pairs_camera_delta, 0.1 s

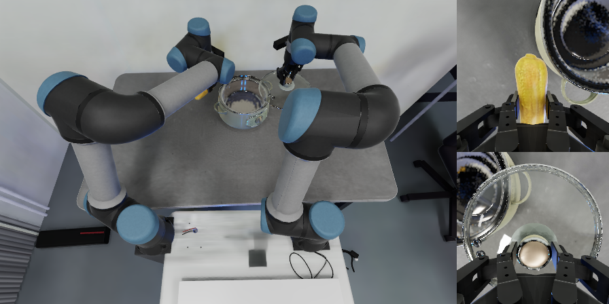R 255 -314 1057, 1 48 88, 85 -47 25, 43. L -98 -289 1081, 1 47 88, 78 55 -30, 31. Camera 998, -1 -48 -88

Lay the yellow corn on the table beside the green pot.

R: position x=-27 y=-1 z=-2 rotation rx=+0.3 ry=-0.1 rz=-0.2 grip=-40 | L: position x=-25 y=+1 z=+1 rotation rx=-0.1 ry=+0.0 rz=+0.0 grip=-31
